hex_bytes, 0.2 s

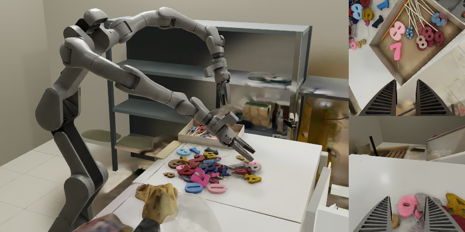R 345 775 1617, 78 59 -22, -26 -1 -96, 74. L 280 669 2055, 18 91 -38, -38 42 83, 44. Camera 832, 0 34 94, 100 0 0

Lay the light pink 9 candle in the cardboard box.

7EE7F38357F881281A6D9800800800800800800A09
